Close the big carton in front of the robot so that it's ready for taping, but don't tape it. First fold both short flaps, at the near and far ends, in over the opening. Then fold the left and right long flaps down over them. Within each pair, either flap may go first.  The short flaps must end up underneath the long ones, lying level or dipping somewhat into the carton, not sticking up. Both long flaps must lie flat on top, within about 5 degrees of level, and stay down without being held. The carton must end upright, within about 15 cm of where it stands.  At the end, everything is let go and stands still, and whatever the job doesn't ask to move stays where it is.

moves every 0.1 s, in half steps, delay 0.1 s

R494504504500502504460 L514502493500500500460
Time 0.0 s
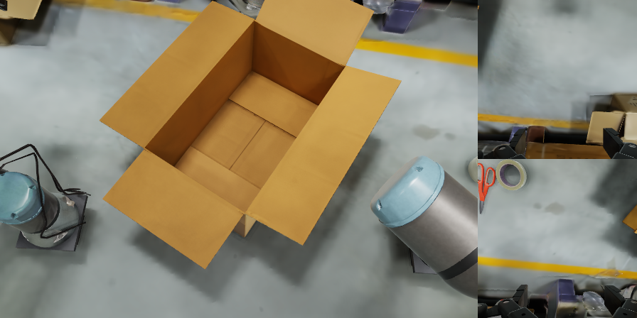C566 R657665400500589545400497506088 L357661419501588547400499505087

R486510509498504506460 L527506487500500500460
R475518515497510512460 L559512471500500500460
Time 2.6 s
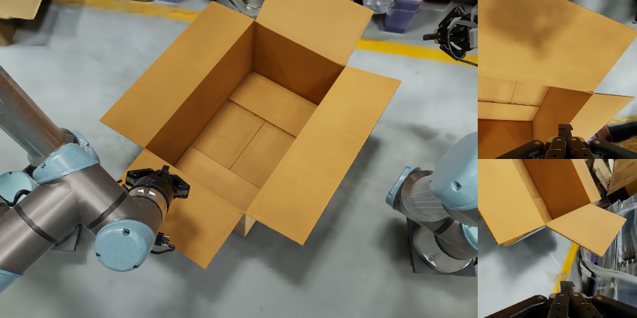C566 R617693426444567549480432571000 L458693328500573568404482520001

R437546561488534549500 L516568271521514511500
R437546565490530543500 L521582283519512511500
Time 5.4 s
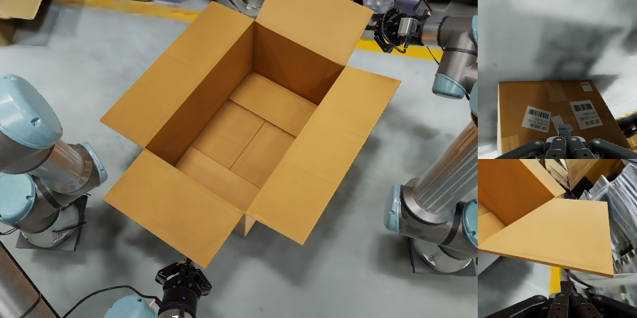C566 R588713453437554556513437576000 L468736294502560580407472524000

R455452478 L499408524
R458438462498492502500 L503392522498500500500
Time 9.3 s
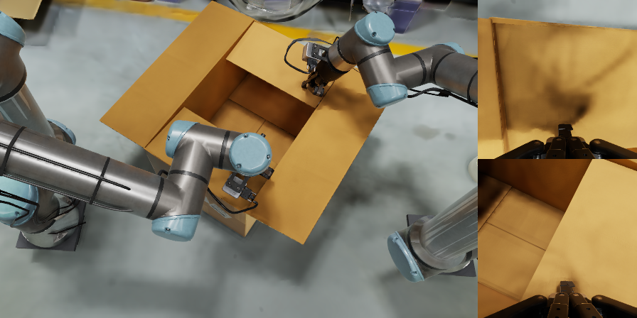C566 R545728411469593520517485597000 L504727351501593536415482549000

R512458493 L462412538490488493500
R518442491500502502500 L441396559477474485500
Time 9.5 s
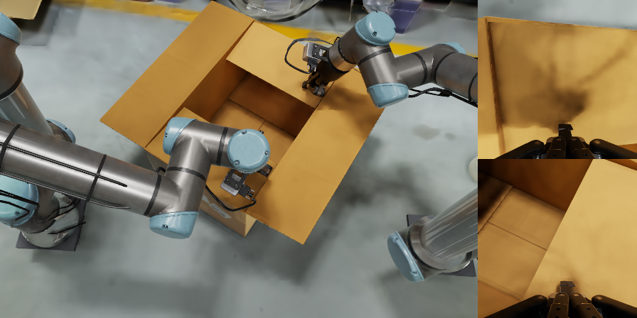C566 R545727410469593520517485597000 L503725352501594535414482549000

R519430487498504504500 L422388578467460480500
R529418479496506508500 L403410595459450472500
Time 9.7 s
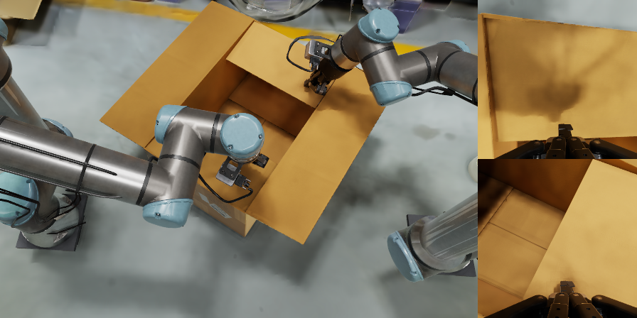C566 R546724410469593520517485597000 L500719355501595531412486545000

R537410472495508512500 L389434608452442470500
R552412461493510516500 L382462614448440467500
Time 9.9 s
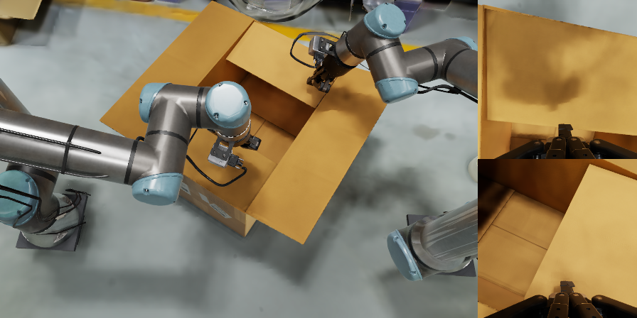C566 R548719409468593519519486597000 L494713361503597524407494537000

R566416453491512518500 L380482616448438467500
R579432442489514521500 L382492616446436465500
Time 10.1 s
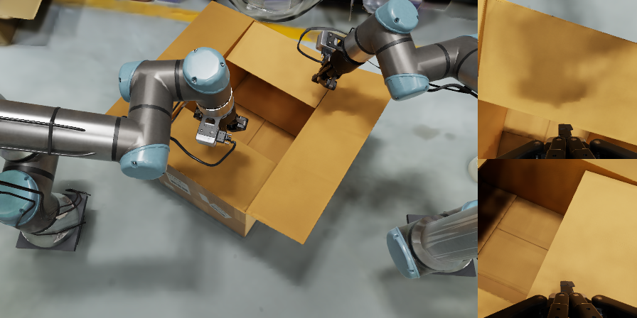C566 R551714407466592519521488597000 L487710368507599514403504525000

R589446433487516521500 L384498614446436465500
R595458429487516521500 L387500612446436465500
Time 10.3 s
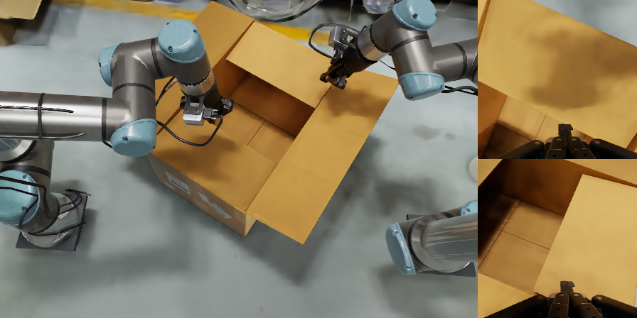C566 R555710404462591517524491597000 L480710375513599504401512511000

R596466425487516523500 L389502610446436465500
R598470425489516523500 L389502610446436467500
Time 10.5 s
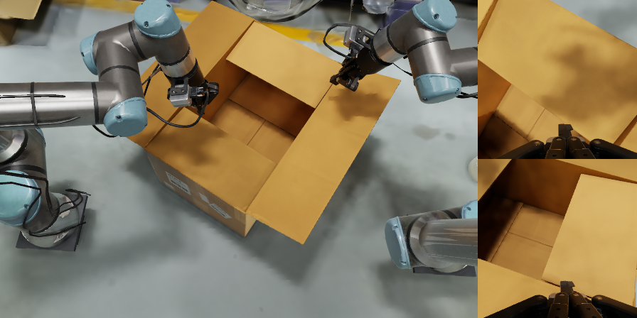C566 R561707399459590516528495596000 L473710382520598495402520496000

R598474423489516523500 L389502610448436467500
R600476423489516523500 L389500612448436467500
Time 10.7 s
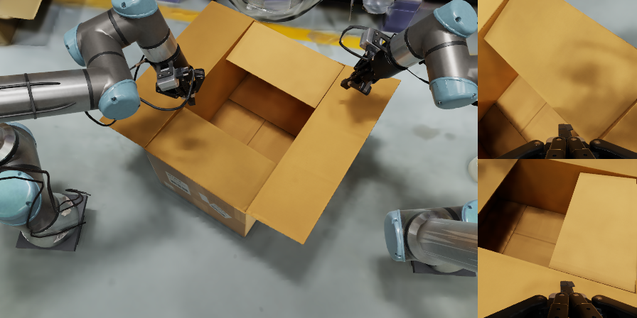C566 R567705395456588515531499595000 L467711388528595487405525481000

R600478423489516523500 L389500612448436467500
R600482423489516521500 L388502614446436467500
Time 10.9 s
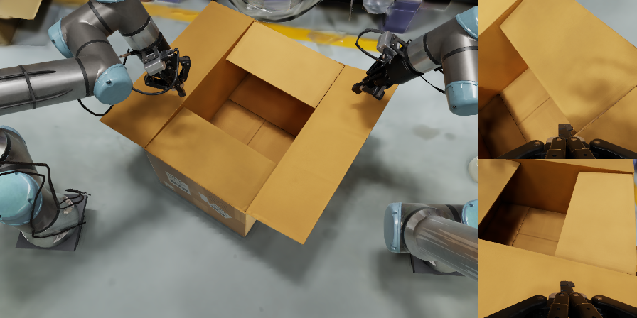C566 R573704390452587514534503594000 L460711395536591481411529465000

R598486425489516521500 L386502616446436465500
R593498429489514519500 L382506622446436465500
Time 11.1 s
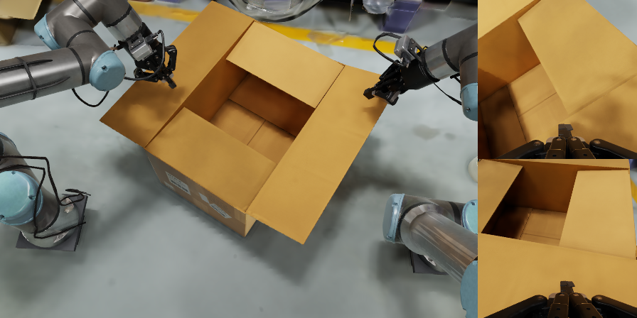C566 R580703386449585514537507593000 L453711402545586477418530451000

R587508432491512518500 L378510626446436465500
R575516440493510516500 L374520630448436467500
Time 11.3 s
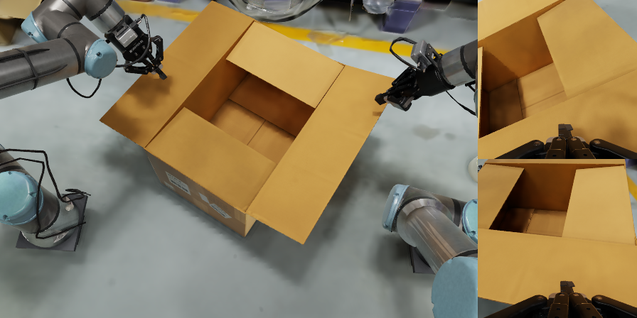C566 R586702381446583513539511591000 L447712409554580474428529437000

R565522447495510514500 L371530633448438469500
R552524457497508510500 L382536622457446472500
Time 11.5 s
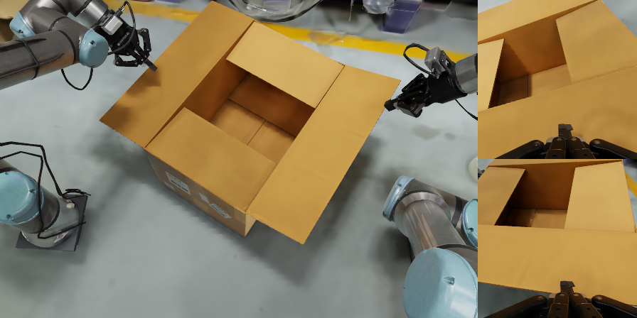C566 R591703377444582513541514590000 L439713417563573473439526425000

R544524466496506508500 L393538612463454476500
R533520474498504506500 L416534586473466481500
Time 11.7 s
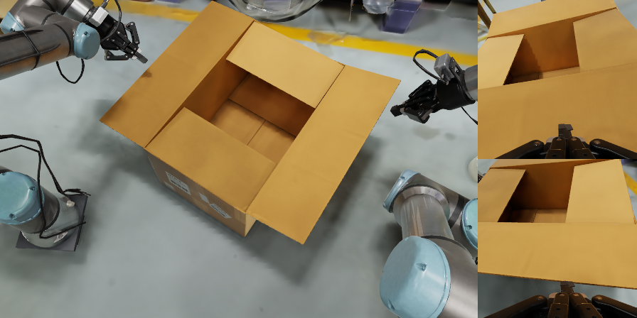C566 R594705375442580513542516589000 L432715424571566475450521416000

R525518481 L437526565481476487500
R515512487 L460518542488486493500
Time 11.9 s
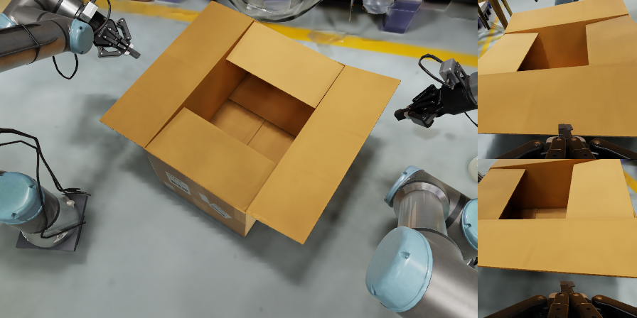C566 R596706373441579513543517589000 L426717430575561476458517411000

R510506492 L477510525494492494500
R506504496 L489504513
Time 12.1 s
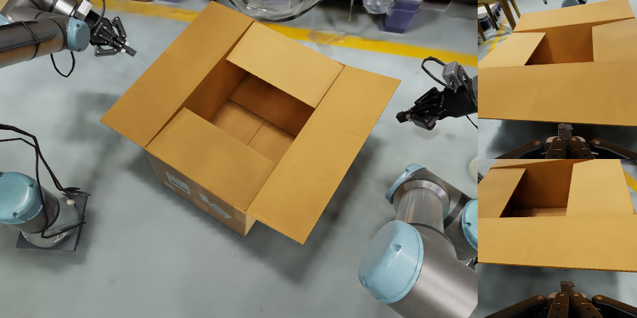C566 R598707372440579514543517589000 L423719433577559477461515409000

L494502506
L498500504
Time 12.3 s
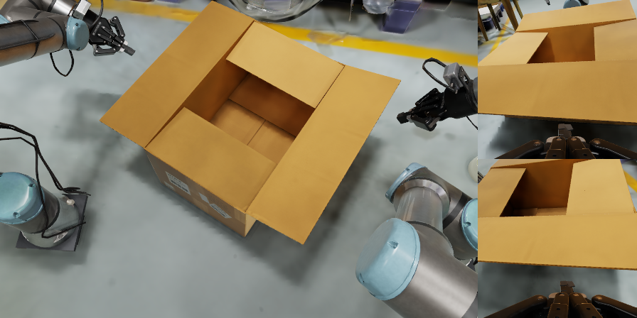C566 R598707372440579514543517589000 L422719434578558477462515409000

hold
hold
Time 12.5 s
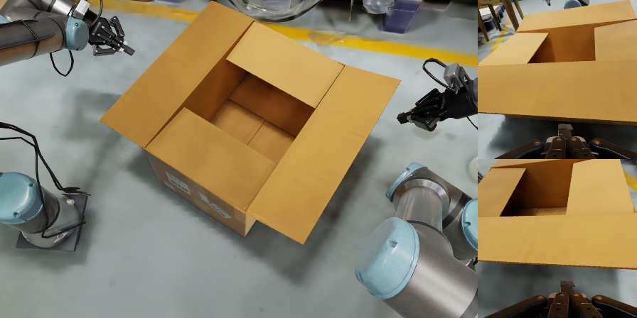C566 R598707372440579514543517589000 L422719434578558478463515408000

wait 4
R494510502 L506514496
R488522505 L512528493
R476550509 L525560485
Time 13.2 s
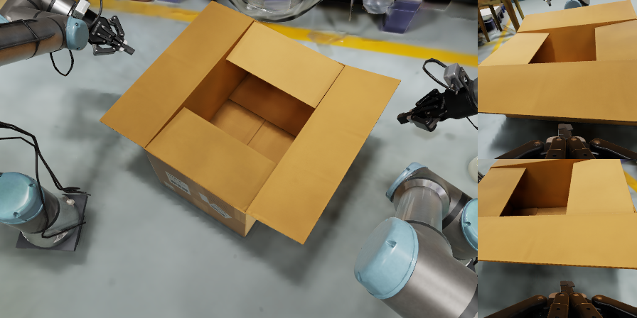C566 R598708372440579514543517589000 L422719434578558478463515408000

R465574514 L539588478
R449594517 L563604473
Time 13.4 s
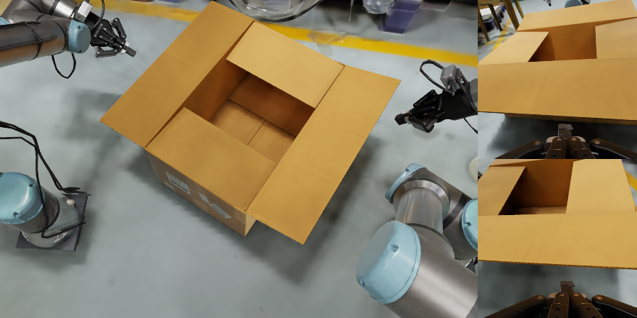C566 R597710372440579514543517589000 L424722434578558478463515408000

R435606519498500500500 L582610468
R427590520 L592588467
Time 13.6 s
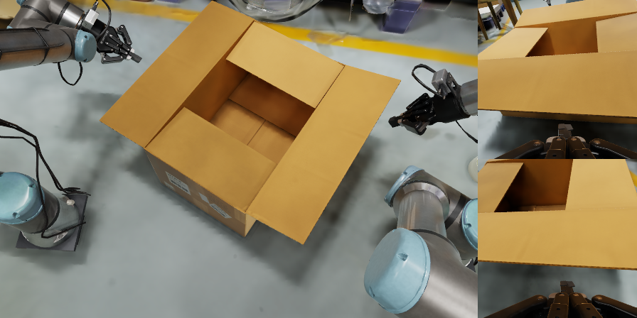C566 R594715373440579514543517589000 L427728432578558478463515408000

R423572520 L595562469500498502500
R435522517 L569510478
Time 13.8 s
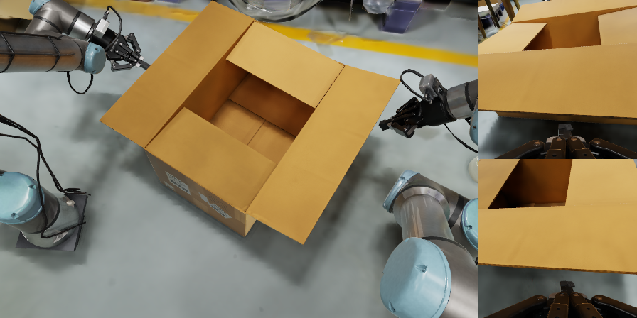C566 R590721375441579513543517589000 L432734431578558478463515408000

R449478515 L543464488
R459440514 L526426491
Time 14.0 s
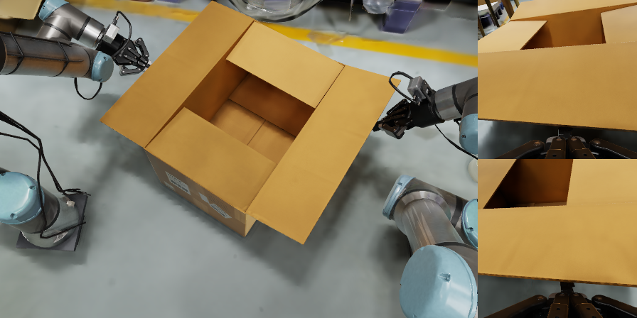C566 R586724376441579513543518588000 L437736429578558478463515408000

R465416518 L514400493
R461402524 L518380491
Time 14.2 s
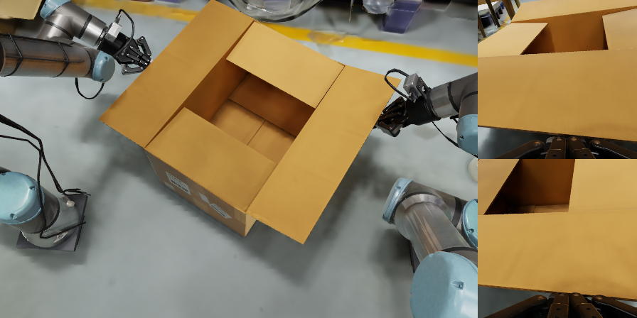C566 R584721376441579513543518588000 L439732429578559479464515408000

R455396528 L521372485500502502500
R444394537 L533366476502502504500
